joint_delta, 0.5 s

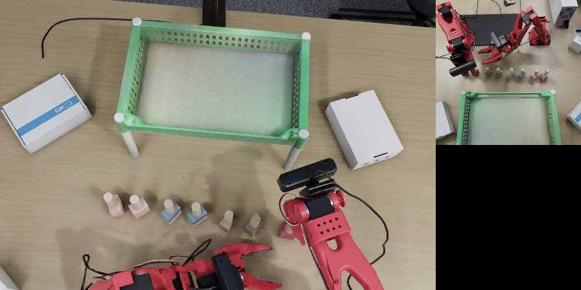R joints -23 -12 14 88 1, 164 -124 86, 0 0 -100, -93 -37 0, 41. L joints 68 26 45 -53 -91, 112 -88 37, 38 -87 -32, 92 38 6, 53. Camera 4 7 831, 36 1 -93, 6 -100 2

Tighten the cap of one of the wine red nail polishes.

R502570549389497459 L500500500500500501
